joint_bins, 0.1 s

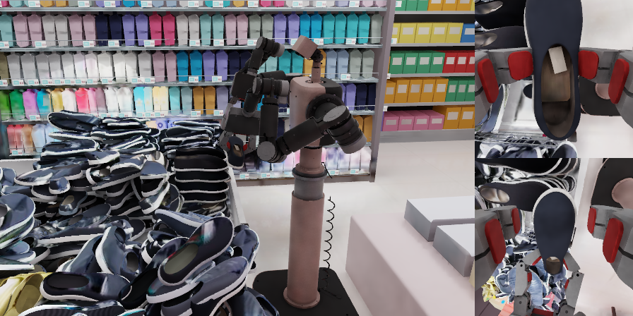R joints -3 110 -144 101 69 -122 12, 342 -75 469, 30 22 -93, -95 -3 -31, 106. L joints -144 -104 126 -121 -54 122 4, 356 45 416, 13 -60 -79, -98 3 -19, 25. Camera 525 1774 1015, -10 -93 -34, -99 10 0

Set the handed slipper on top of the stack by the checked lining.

126 129 126 124 126 130 125 255 124 126 128 128 127 129 123 5
